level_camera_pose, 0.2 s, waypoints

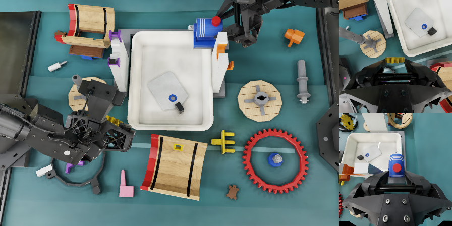R 121 684 452, -70 71 2, 2 -1 100, 46. L -157 720 199, 11 87 48, 95 5 -31, 58. Camera 785, -1 95 30, 100 1 0
R530671363430571502502499600046 L461680300511587548595505469058

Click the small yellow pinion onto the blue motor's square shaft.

R530671363429571502501499600034 L472669304518588545588506454046
